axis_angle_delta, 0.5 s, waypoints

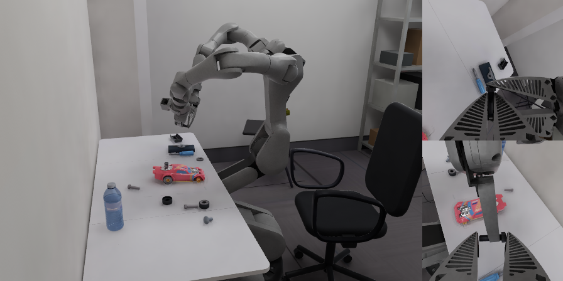R 438 -109 230, 31 42 -85, 93 -33 18, 58. L 445 -100 231, -2 -74 -67, -34 -63 70, 9. Camera 485 1786 829, -10 -93 -34, -99 10 0

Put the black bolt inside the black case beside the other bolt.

right position: 0.0 0.0 0.0; rotation: 0.44 0.88 0.17 0.2; gripper: 4.7
left position: -0.1 -0.1 0.0; rotation: -0.01 0.10 -1.00 0.5; gripper: 2.5
